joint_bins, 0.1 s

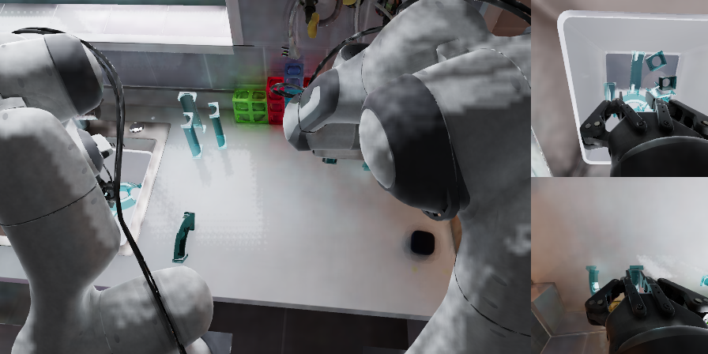R joints 33 15 -13 -139 16 158 4, 488 -54 272, 7 9 -99, -2 100 9, 23. L joints 28 37 8 -128 -10 163 44, 398 547 130, -6 1 -100, 2 100 1, 54. Camera -106 -12 1117, 53 11 -84, 10 -99 -6

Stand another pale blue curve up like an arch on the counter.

131 126 125 123 122 136 134 1 128 129 128 129 128 128 129 159
